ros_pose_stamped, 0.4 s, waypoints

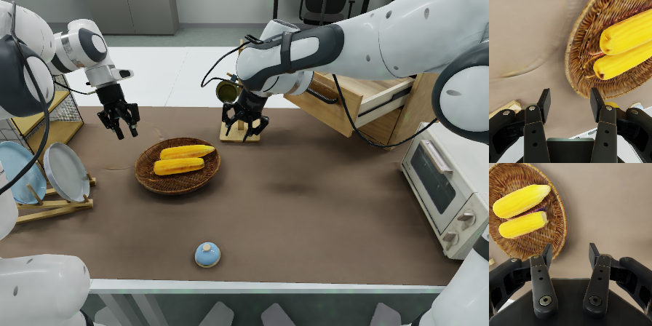R 515 44 165, 1 36 -93, -12 -93 -36, 52. L 568 406 126, -34 -26 -90, -11 -94 31, 51. Camera -191 6 671, 75 1 -66, 2 -100 0
right_pose: {position: {x: 0.5151, y: 0.0438, z: 0.1649}, orientation: {x: -0.981, y: 0.059, z: 0.008, w: 0.182}}
right_gripper: {position: 0.0521}
left_pose: {position: {x: 0.5678, y: 0.4058, z: 0.1259}, orientation: {x: 0.972, y: -0.082, z: -0.165, w: 0.148}}
left_gripper: {position: 0.0514}

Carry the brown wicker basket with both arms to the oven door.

right_pose: {position: {x: 0.5144, y: 0.0956, z: 0.0637}, orientation: {x: -0.980, y: 0.067, z: 0.007, w: 0.189}}
right_gripper: {position: 0.0525}
left_pose: {position: {x: 0.5643, y: 0.3859, z: 0.0607}, orientation: {x: 0.970, y: -0.094, z: -0.160, w: 0.160}}
left_gripper: {position: 0.0516}
